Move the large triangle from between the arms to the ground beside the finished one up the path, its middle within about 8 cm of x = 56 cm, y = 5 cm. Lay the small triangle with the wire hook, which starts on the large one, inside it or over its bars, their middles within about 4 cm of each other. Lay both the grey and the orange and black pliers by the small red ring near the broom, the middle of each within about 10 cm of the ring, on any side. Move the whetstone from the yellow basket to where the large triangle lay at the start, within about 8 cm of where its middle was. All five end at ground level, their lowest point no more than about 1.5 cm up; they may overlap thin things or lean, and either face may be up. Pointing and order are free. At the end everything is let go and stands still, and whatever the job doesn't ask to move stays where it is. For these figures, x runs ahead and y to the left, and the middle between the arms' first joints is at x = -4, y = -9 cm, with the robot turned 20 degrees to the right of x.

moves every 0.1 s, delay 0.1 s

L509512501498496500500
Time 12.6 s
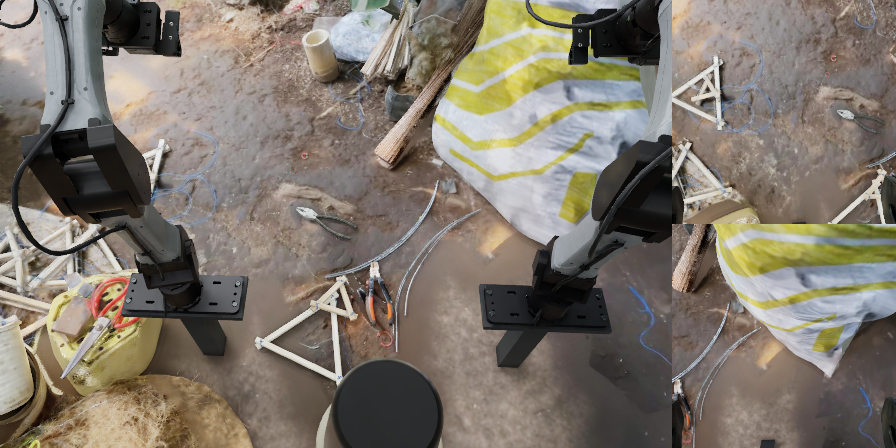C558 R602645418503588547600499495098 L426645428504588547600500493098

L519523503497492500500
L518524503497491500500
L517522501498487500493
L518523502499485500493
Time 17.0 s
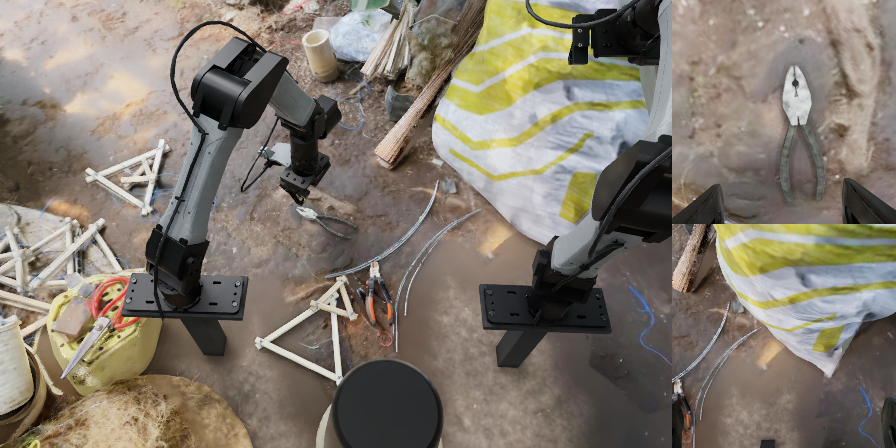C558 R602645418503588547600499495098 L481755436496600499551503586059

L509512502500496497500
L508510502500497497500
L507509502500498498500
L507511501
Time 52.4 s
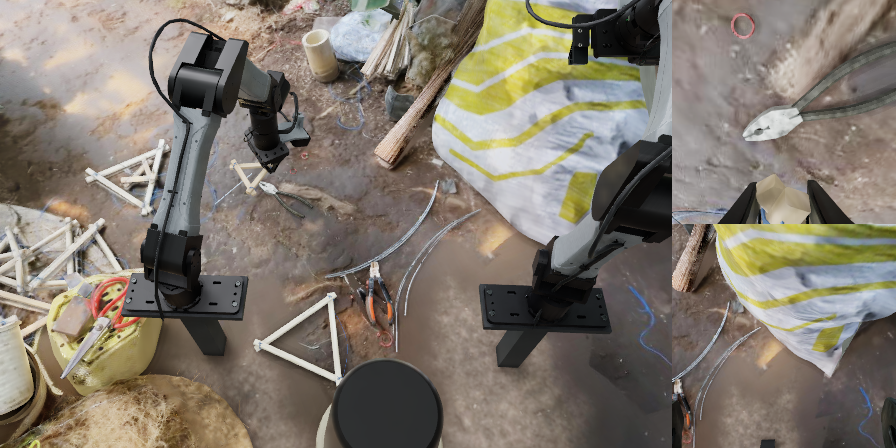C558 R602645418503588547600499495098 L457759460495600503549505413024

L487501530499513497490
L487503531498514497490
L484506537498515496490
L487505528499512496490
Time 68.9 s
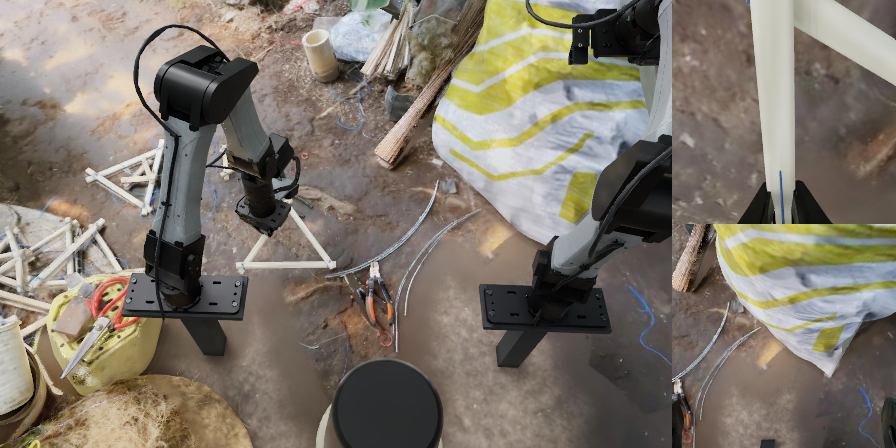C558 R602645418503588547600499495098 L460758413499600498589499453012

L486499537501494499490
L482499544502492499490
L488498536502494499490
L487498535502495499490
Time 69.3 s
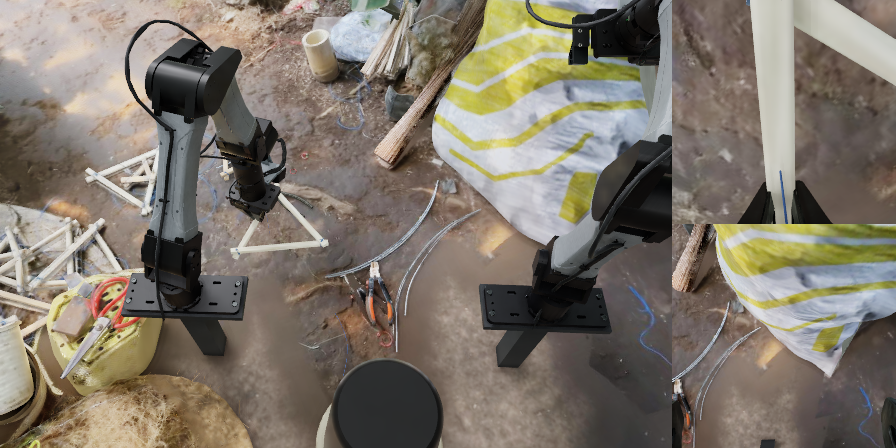C558 R602645418503588547600499495098 L454758424500600497592499462012

L484499537502494499490
L480499543502492499490
L486498536503494499490
L486497536503494499490
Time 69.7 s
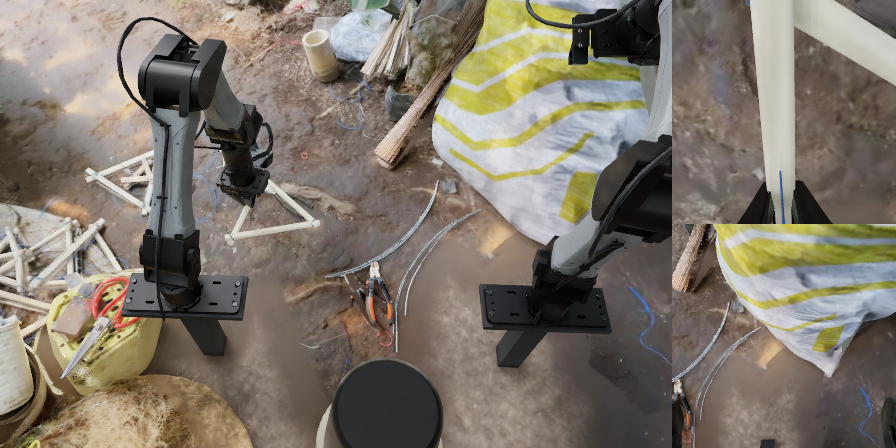C558 R602645418503588547600499495098 L447759433500600497595499470012

L484498536502493500490
L479499543502491500490
L483498536502493500490
L483497536502493500490
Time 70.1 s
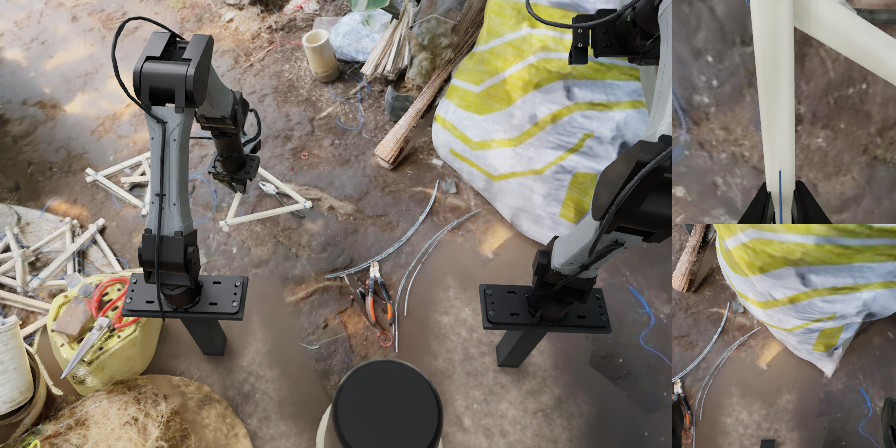C558 R602645418503588547600499495098 L441759443500600497598499478012

L481497538502492500490
L477498545503490500490
L482497536503492500490
L482498535503491500490
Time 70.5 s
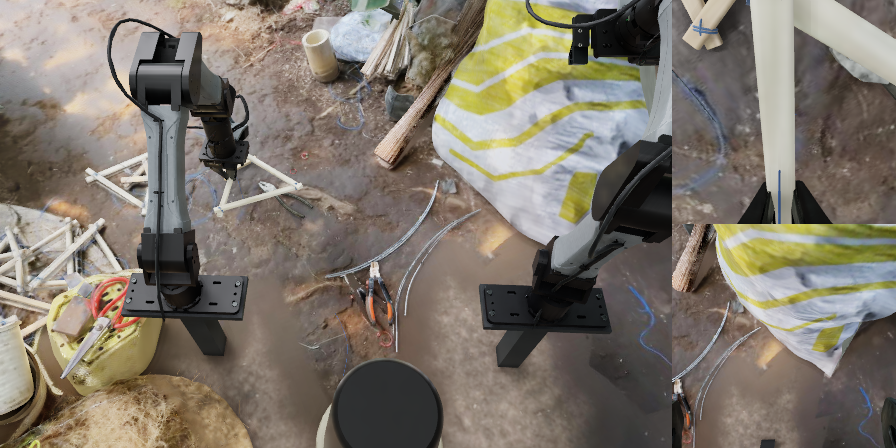C558 R602645418503588547600499495098 L435760453500600497599499486012

L481499537502490500490
L477499544502488500490
L482498535503490500490
L482500535503490500490
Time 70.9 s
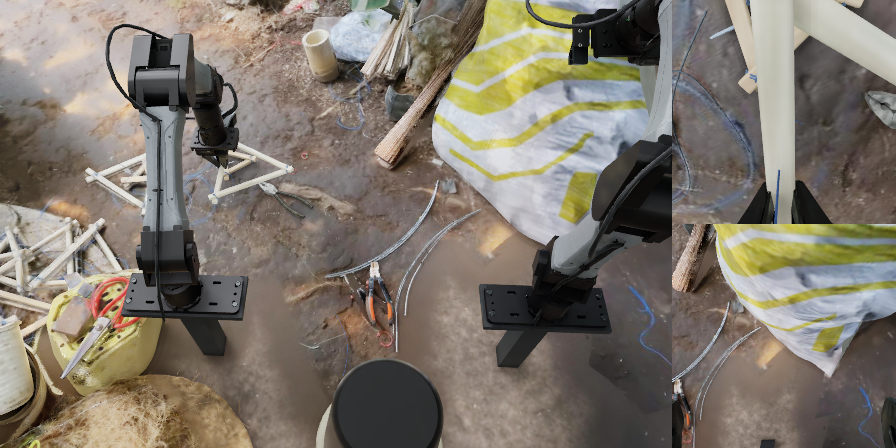C558 R602645418503588547600499495098 L428760463501600496600499495012

L482502536502490500490
L480504538503490500490
L480508534503489500490
L483510530503490500490
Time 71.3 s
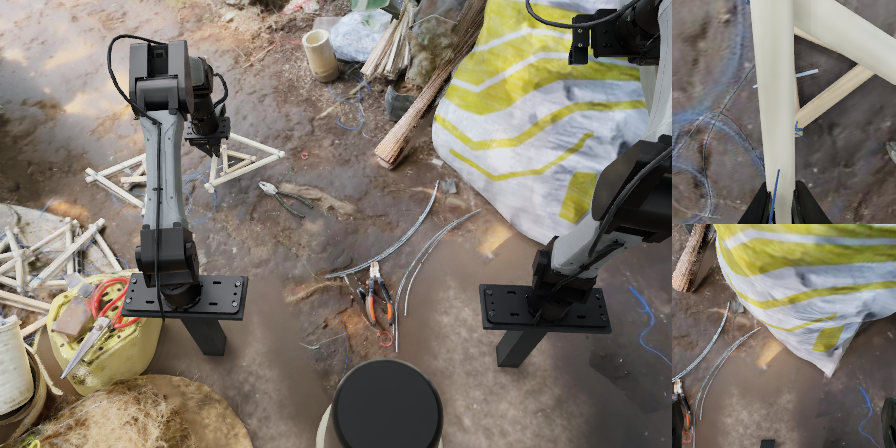C558 R602645418503588547600499495098 L423763473501600497600499503012

L487511527502491500490
L492506518502493500490
L495506514503495500490
L496506512503496500490
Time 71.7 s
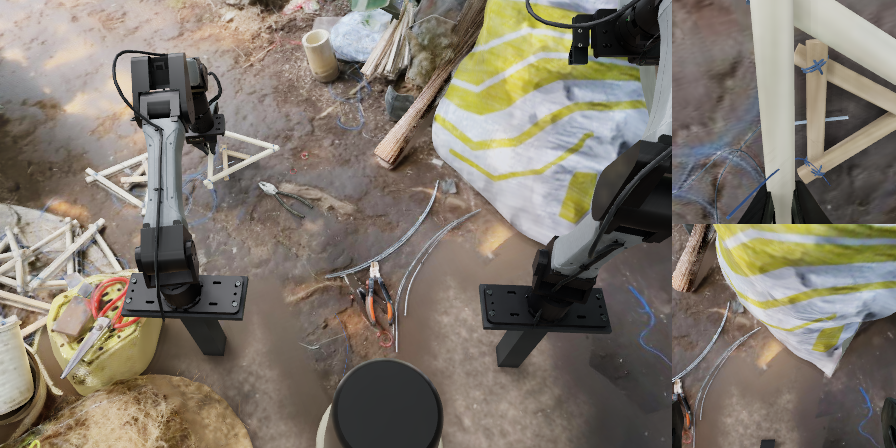C558 R602645418503588547600499495098 L419767478501600496600499510012

L497508511502497500490
L497508508502497500490
L497505508502497500490
L497504508502497500490
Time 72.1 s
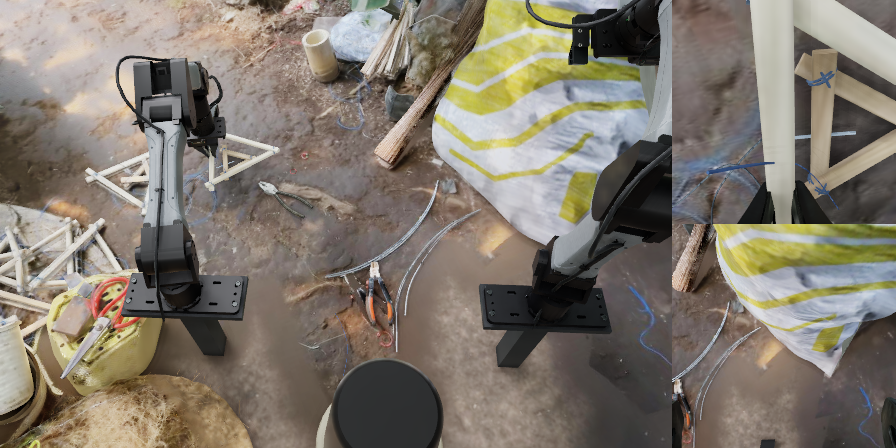C558 R602645418503588547600499495098 L419771478501600496599499511012

L497504509502497500490
L497505508502497500490
L497503508502498500490
L497500508502498500490
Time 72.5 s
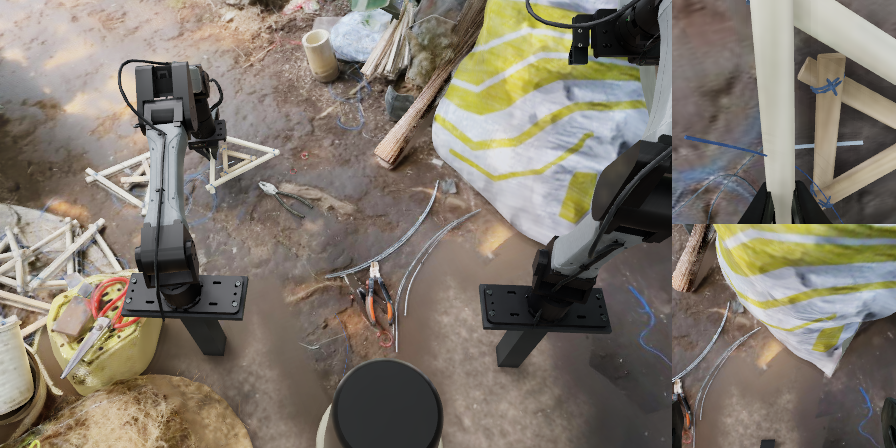C558 R602645418503588547600499495098 L419774479501600496599500511012

L497497509503498500490
L498496509503498500490
L498496508503498500490
L498496508503498500490
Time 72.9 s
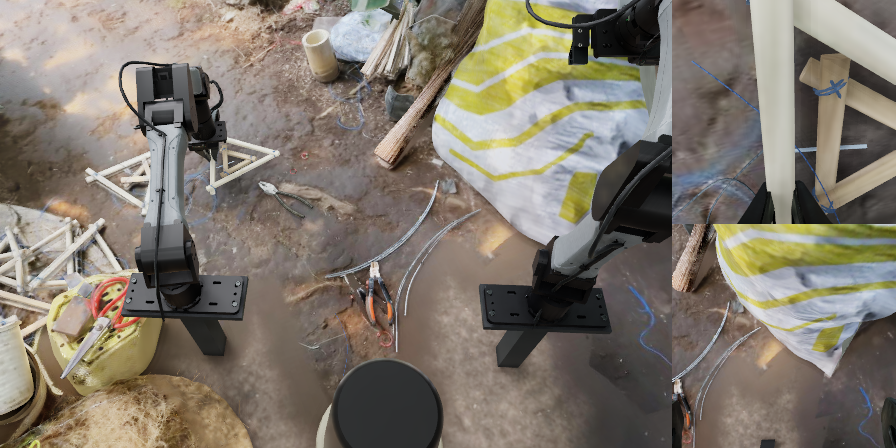C558 R602645418503588547600499495098 L419774479501600496599500511012

L498496508502498500490
L498496507502498500490
L498496508503498500490
L498496508503498500490
L498496507502498500490
L498496507502498500490
L498496507502498500490
L498496507502498500490
L498496507502498500490
L498496507502498500490
L498496507502498500490
L498497507502498500490
L498498504
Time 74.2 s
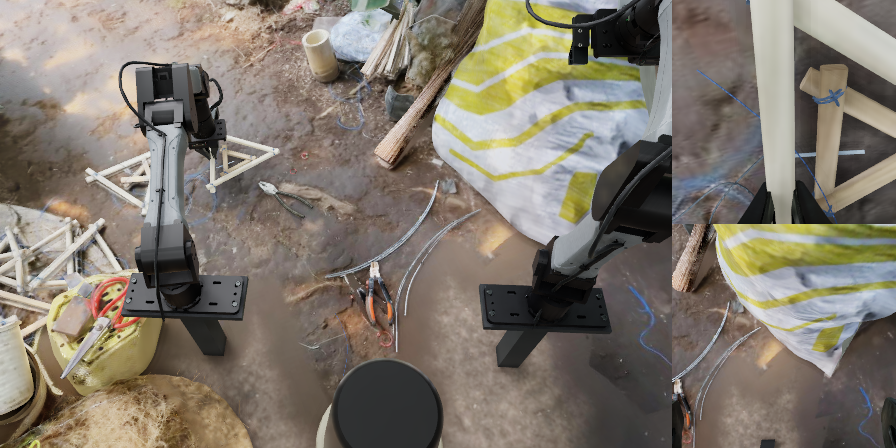C558 R602645418503588547600499495098 L418774480501600498599500512012

hold
hold
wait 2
L500504501
L499507502500499500490
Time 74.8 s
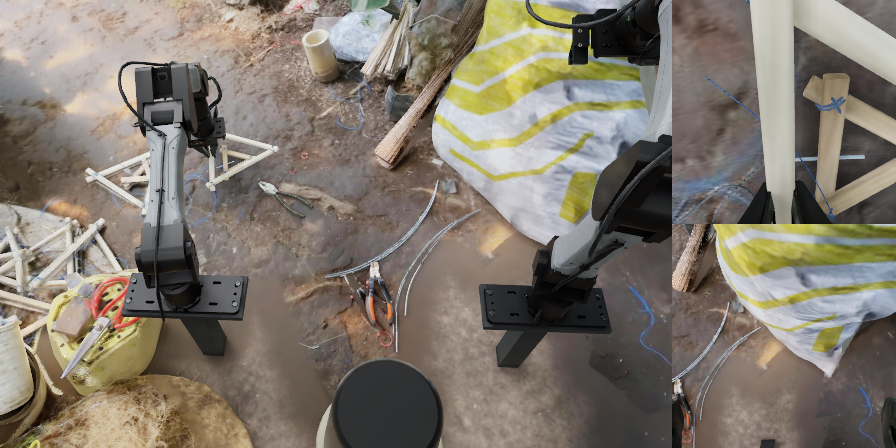C558 R602645418503588547600499495098 L418773481501600499599500513012

L498510502
L499511500500498500490
L499507501
L500506501
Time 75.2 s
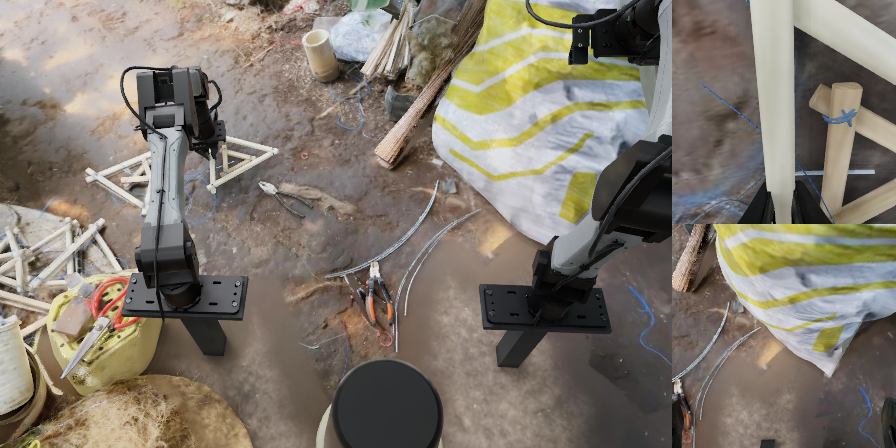C558 R602645418503588547600499495098 L417777481501600498599500514012

L500505503
L500505502
L500506501
L500507501
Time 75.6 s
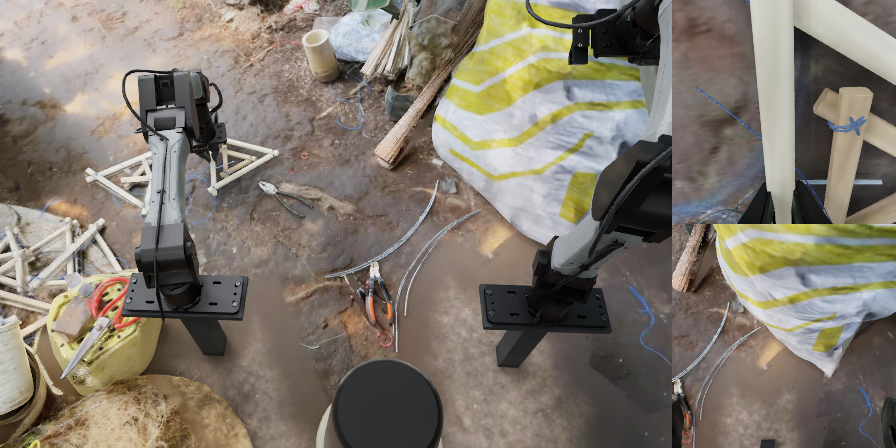C558 R602645418503588547600499495098 L417779481501600498599500515012

L500506502
L500503503
L499501503
L500499503501500500514
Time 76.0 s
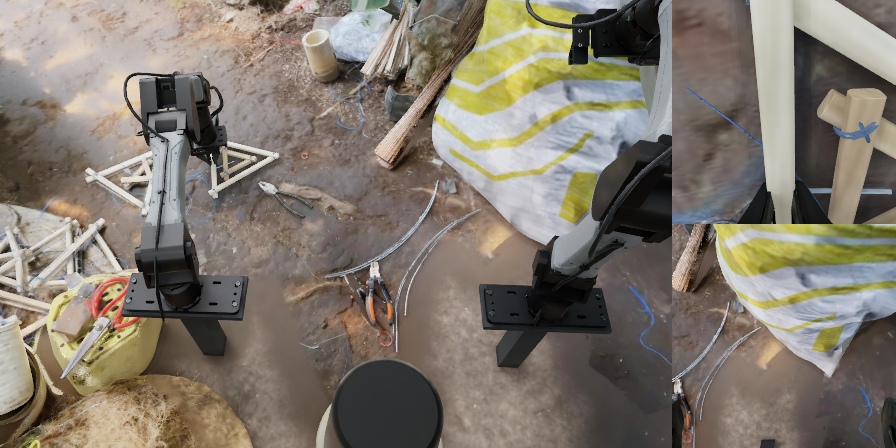C558 R602645418503588547600499495098 L417781480501600497599500515012

L500499503501500500512
L500499503501500500509
L500500502
hold
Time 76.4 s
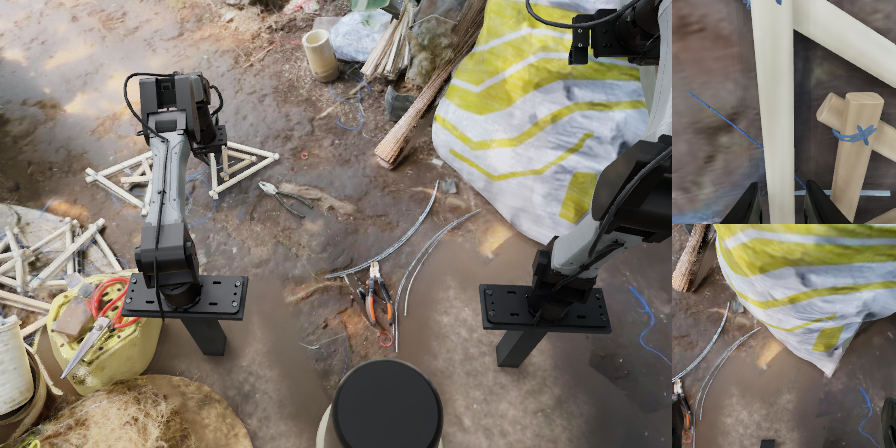C558 R602645418503588547600499495098 L417780481501600498599500515023

hold
hold
hold
hold
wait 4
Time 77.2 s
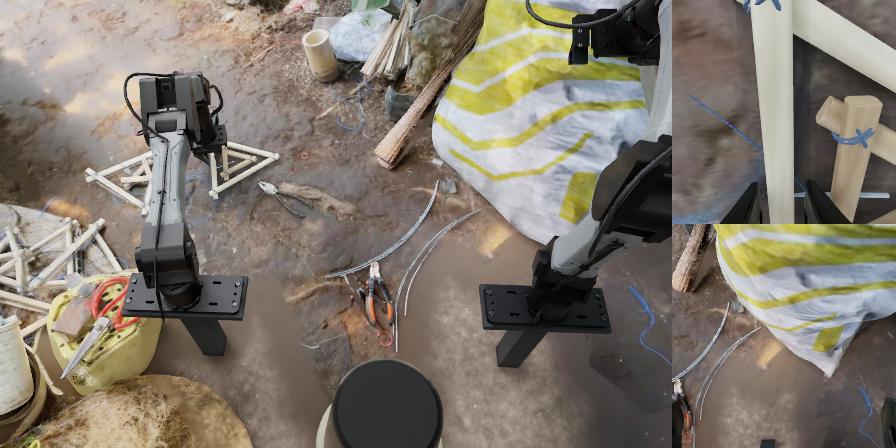C558 R602645418503588547600499495098 L417780481501600498599499515023

R494506497 L500485501
R487511493 L499470503
R483516490 L499456505
R488510491 L499455511
R486513490 L497443517505497501500
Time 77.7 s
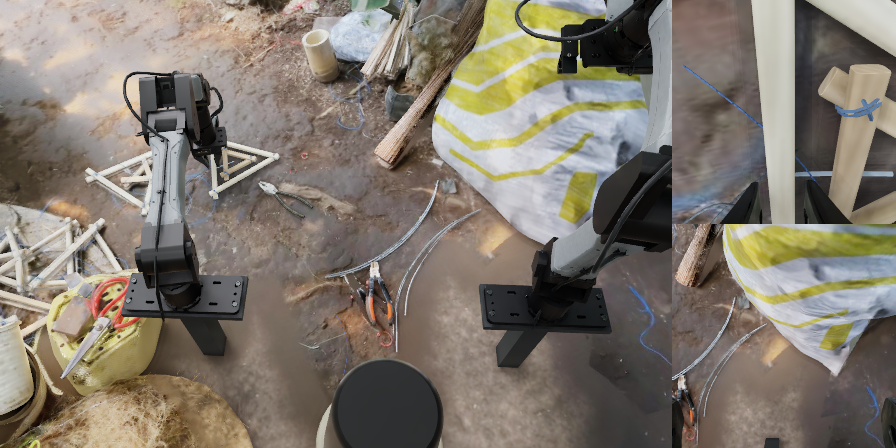C558 R597648416502588547600500497098 L418779479501600494599500515023

R482518489 L496438512505494501500
R477524486 L495435507504491501500
R486516489 L495447508504493501500
R486517489500504499500 L493450500504492501509
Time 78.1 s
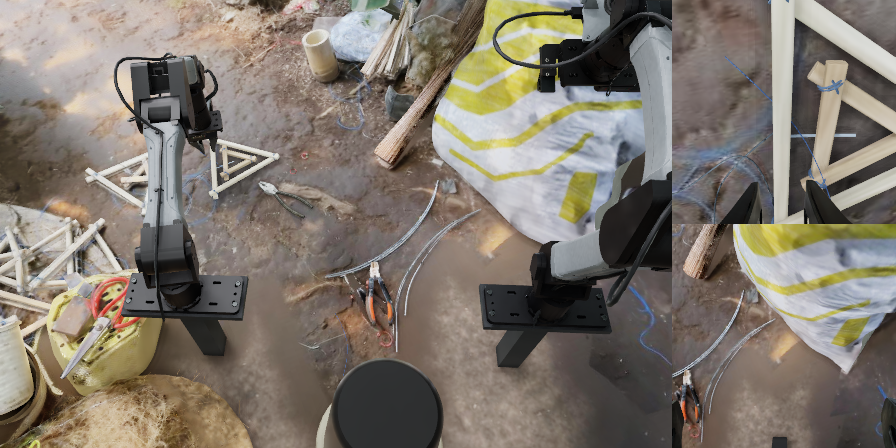C558 R590654413501588547600500498098 L417766480501600497598500520023

R483520489501503499500 L492452489503491501509
R478525485 L490447484503489502505
R487517489500504499500 L491452497505492502500
R486517494500505499495 L490455493506492502506
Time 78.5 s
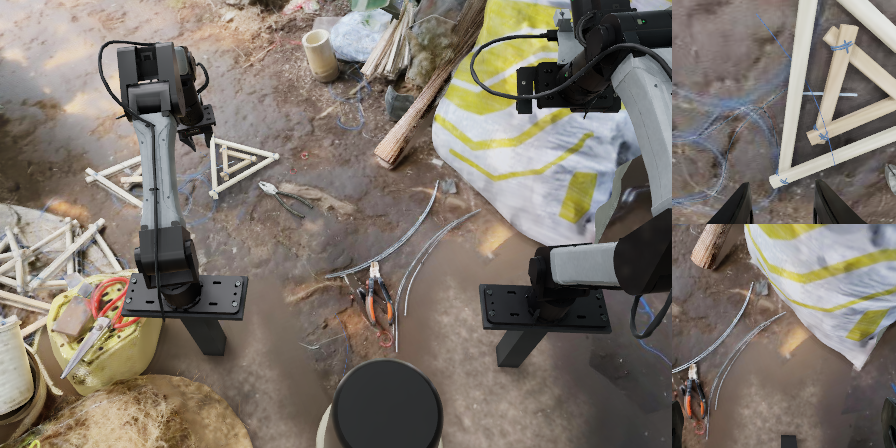C558 R583660409500588547600500500098 L415756474501600495596500529032

R481520499501505499495 L489461482505492502506
R475525498500504499500 L486461471503490502500
R486518498500506499500 L488465483503492502500
R485518498501506499500 L488465484504492503507
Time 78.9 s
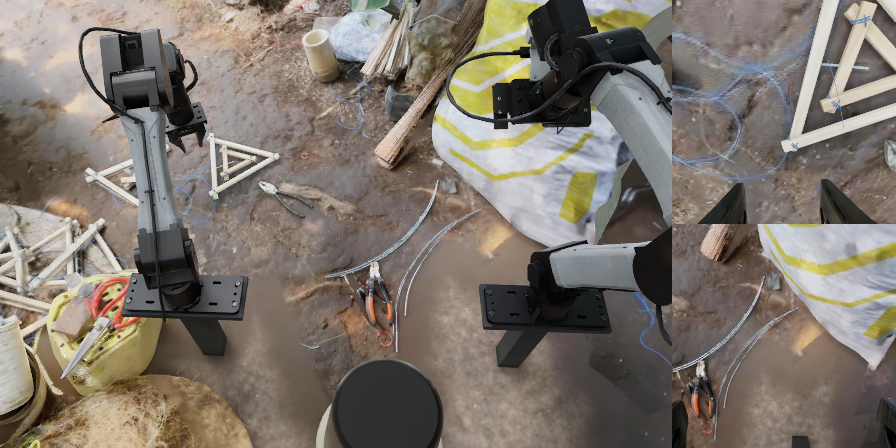C558 R575667408500589547600500501094 L412748467501600496593500538037

R479521499502505499500 L488468478504492503507
R472526497501504499500 L486467468503491503500
R483520497500506499500 L487470480504493503500
R484520497500507498500 L487470482504493503506
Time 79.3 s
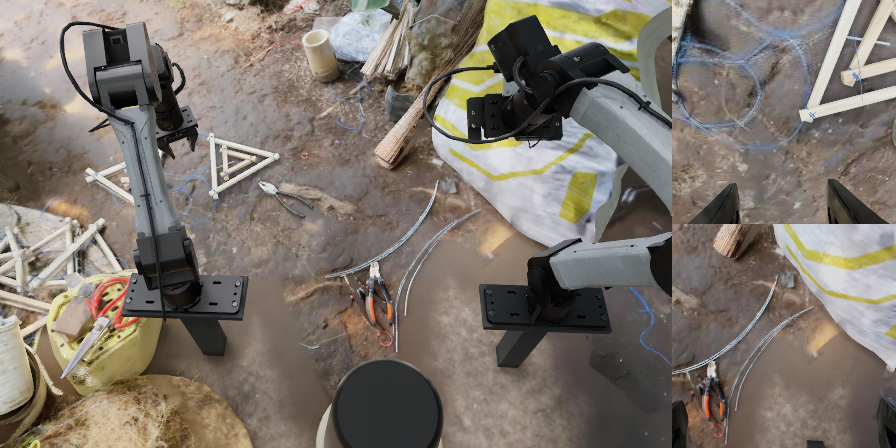C558 R566673407499588547600500502094 L409743458501600496589500546044

R479522497501506498500 L487471478504493504506
R472527496501505498500 L486470470503491504500
R480523497501505498500 L486472478504492504500
R483523493501506498500 L485472477504492504507
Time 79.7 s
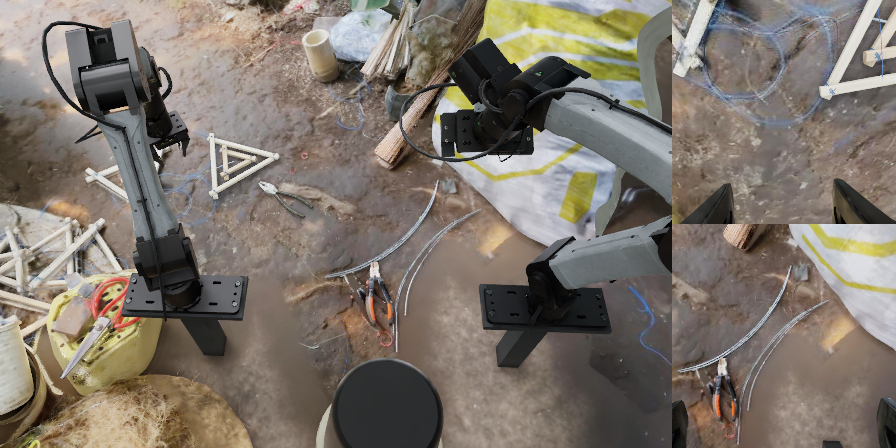C558 R556679405499588547600500501094 L406738449501600497585500553049

R482525489502505499500 L485473472503492504507
R478530485502504498500 L483472465502491504500
R487522490501505498500 L486476477503493504500
R491522489502506498495 L486478477503493505507
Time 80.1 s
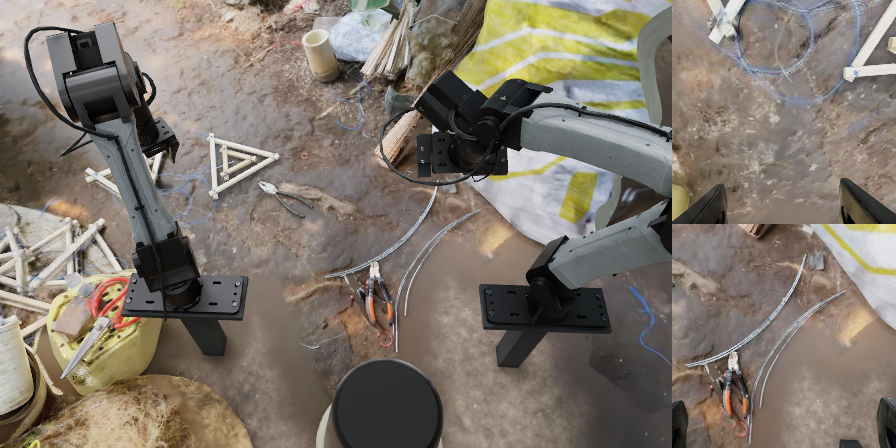C558 R548687401500589546600500501094 L402732439501600498579500561056

R491523487503505499495 L486479471503493505507
R489530482502504498500 L484477463502491505500
R495522488502504498500 L486479475502494505500
R498523489502504498500 L486481475502494505506
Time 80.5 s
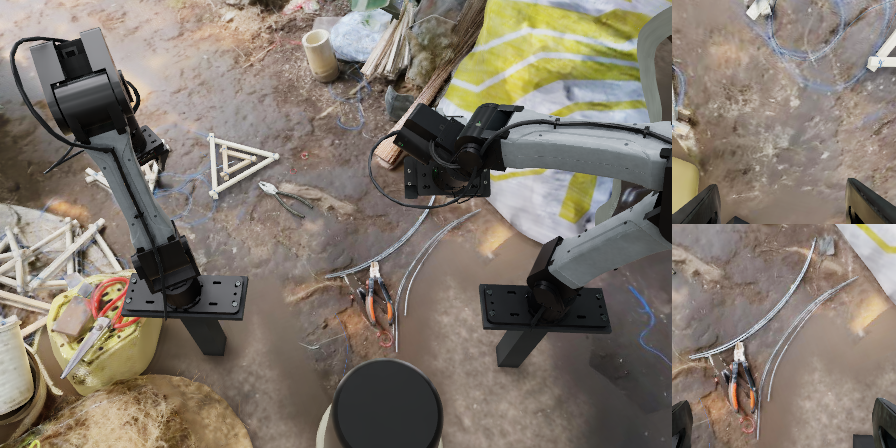C558 R543695395500589546600500500089 L399728429500600499574501568062

R498525487503504499500 L487484468501493504506
R498531482502503498500 L484483459501491504500
R502523488502503498500 L488484472501494504500
R501523491503504498500 L489486472501495505507
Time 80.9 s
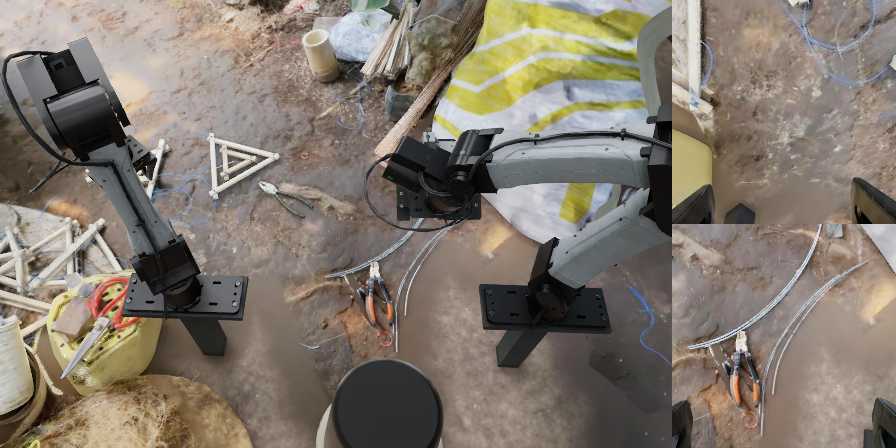C558 R541703390500589546600500500089 L395725419499600500566501575068

R499526491504503499500 L489488466500495504507
R499533487503502497500 L486487457500493504500
R503523491502503497500 L488488470500496504500
R499523494503503498495 L490490469500497504506
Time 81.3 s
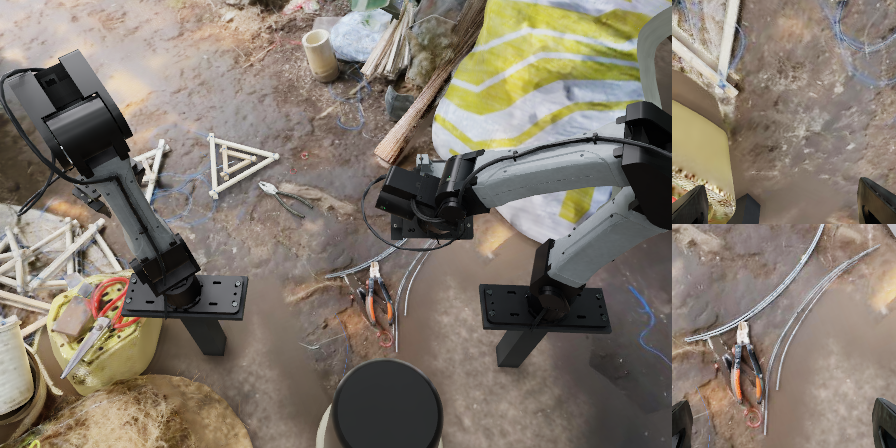C558 R539711386500589546600500500089 L391723409498600501558500582074

R492526495504502499495 L490493463499497504506
R491534493503501497500 L488493455499495503500
R498525495502502497500 L491493469499498504500
R498524496503502497500 L492495469499498503507
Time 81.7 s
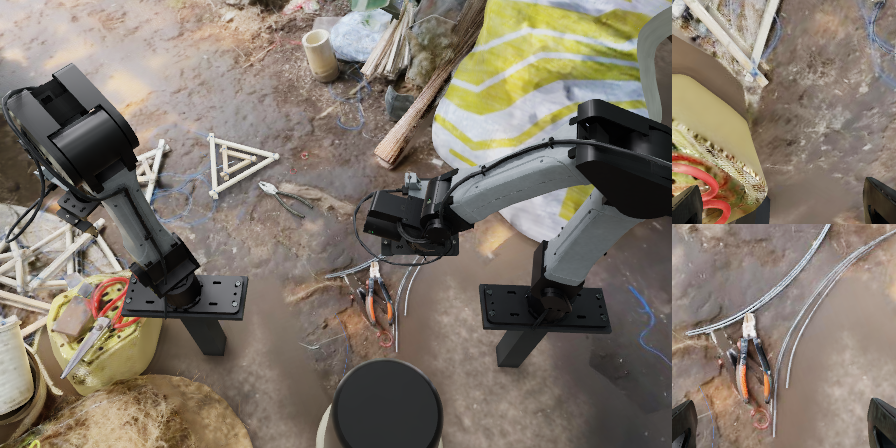C558 R534719383500589547600500499084 L387721398497600501550501587080

R494527495503502498500 L492497464498497503507
R493535494503501497500 L489497456499495503500
R498524496503501497500 L493496470499498504500
R499525497503501498500 L493498470499499504506
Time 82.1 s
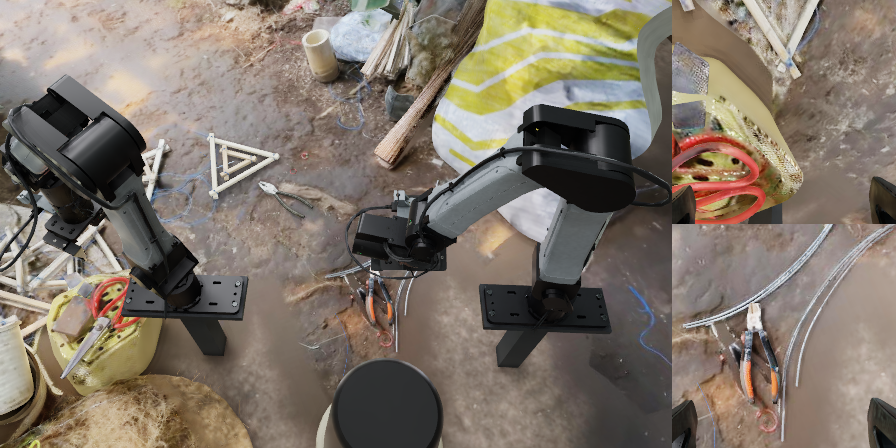C558 R530729381501589546600500499084 L385722386497600500542501591086

R494529497504501499500 L491500467499498504506
R496534496503501497500 L491501463499497503500
R497536496503501497500 L491501463498497503505
R492535497504501499500 L491502463499497503505
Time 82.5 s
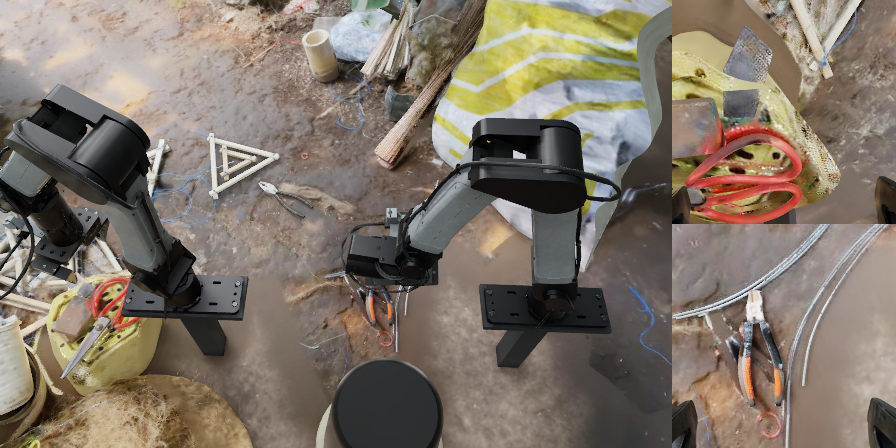C558 R528739379501589546600499499084 L382723376495600500534501594093

R492526499504501500500 L493501472499499503500
R492523499504501500500 L495501475499501503500
R490520501504501501500 L496501478498501502500
R491519500504500500500 L497501479
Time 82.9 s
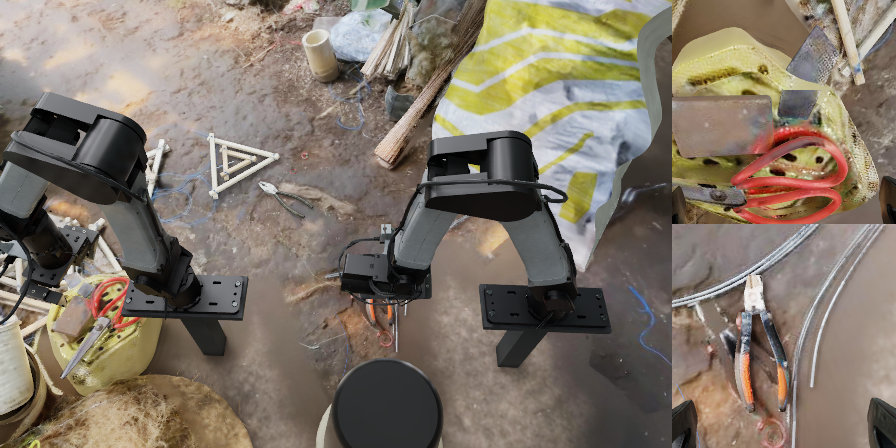C558 R526749377502588547600499499084 L378724366494600500527502596097

R494517501504500500500 L498502483498502501500
R494514501504500500500 L499502486498503501500
R495512501504500500500 L501503489499503500500
R495510501503500500500 L502503491499503499500
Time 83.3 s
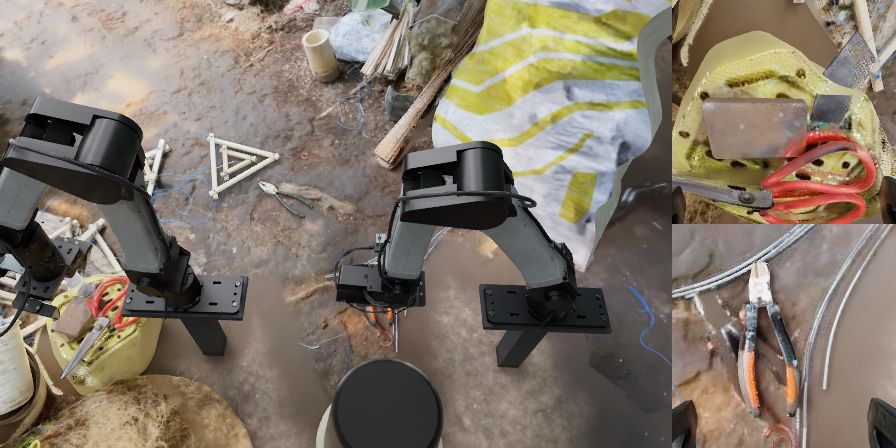C558 R524755377502588547600498499084 L376724361492600499524503597097

R496506502503500500500 L503503493499503499500
R496506502503500500500 L503502497499503499500
R496507502503500500500 L503501499499503500500
R496509501503500500500 L503501499499503500500
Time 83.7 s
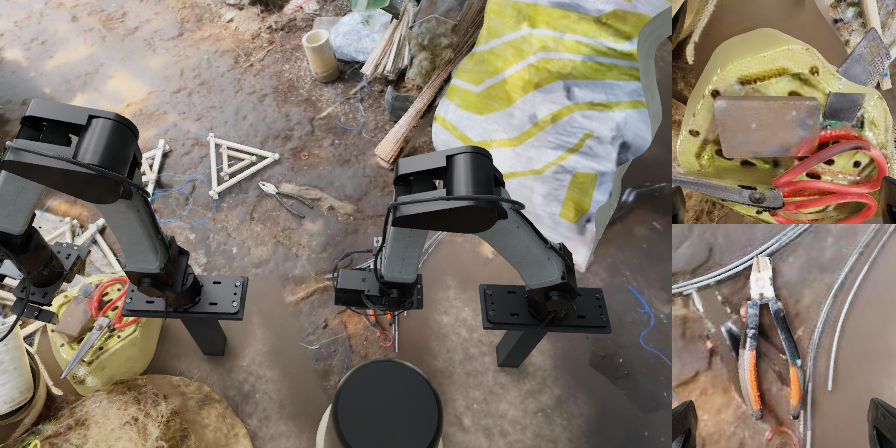C558 R523758376502588547600498499084 L376725359492600499525503597097

R497509501503500500500 L503500499499503500500
R497506501503500500500 L503500499499503500500
R498503502503500500500 L503500499
R498501502504500500500 L503500499
